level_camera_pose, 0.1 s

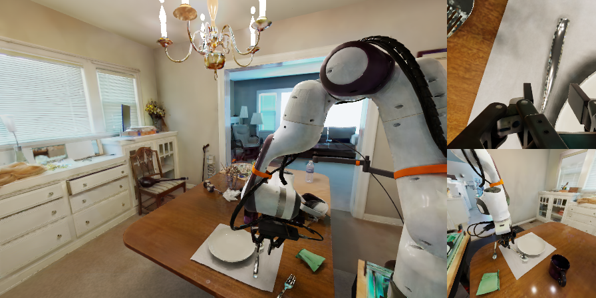R 157 552 629, -16 99 5, -98 -16 12, 41. Camera 627, 0 21 98, 100 1 0
R539638407484599505402484512041

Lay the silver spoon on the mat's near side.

R533642407483598506406482530027
